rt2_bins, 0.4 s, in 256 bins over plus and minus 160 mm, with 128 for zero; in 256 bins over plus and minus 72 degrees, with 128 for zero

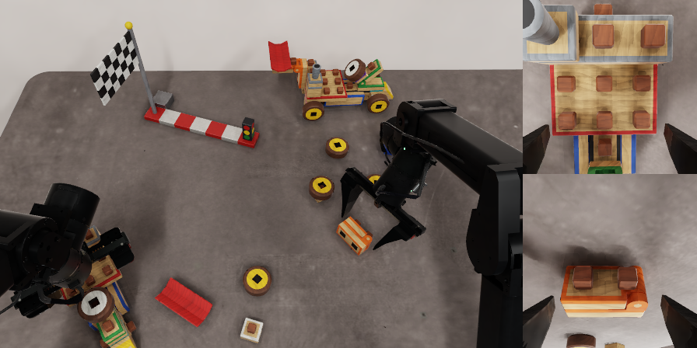R 365 -211 38, -29 40 -87, -82 -58 1, 81. L 272 268 82, 24 13 -96, 52 -85 1, 86. Camera 19 -5 714, 58 -3 -81, -4 -100 0

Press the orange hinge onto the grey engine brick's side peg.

0 125 132 119 128 128 128 18 129 129 120 128 128 128 1
